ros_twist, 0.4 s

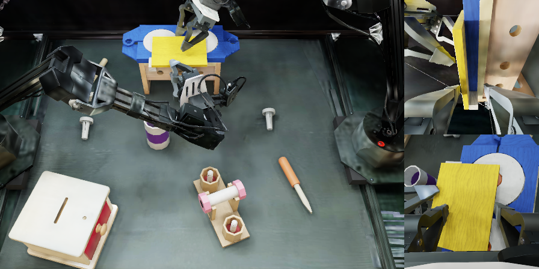R 240 12 165, -32 46 -83, 95 19 -26, 62. L 168 33 138, 92 38 0, -1 2 -100, 34. Camera -500 -11 857, 55 -3 -84, -2 -100 2

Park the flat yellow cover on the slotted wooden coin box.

right_twist: {linear: {x: -0.001, y: 0.000, z: 0.000}, angular: {x: 0.00, y: 0.00, z: 0.00}}
right_gripper: {position: 0.063}
left_twist: {linear: {x: 0.000, y: 0.000, z: -0.003}, angular: {x: 0.00, y: 0.00, z: 0.00}}
left_gripper: {position: 0.034}
